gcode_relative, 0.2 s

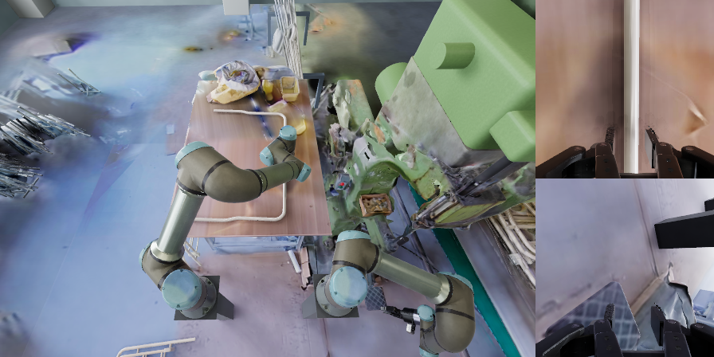R -14 -700 -528, 26 65 -71, 27 66 71, 40. L 611 -110 33, 1 -1 -100, 6 100 -1, 34. Camera -132 -12 1122, 54 0 -84, -1 -100 -1

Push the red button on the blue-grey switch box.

T1 G91 G1 X0.0 Y0.0 Z0.0 A0.0 B0.0 C0.0 S40.0
T2 G91 G1 X-28.6 Y-16.7 Z28.3 A-3.4 B-0.8 C2.1 S31.1
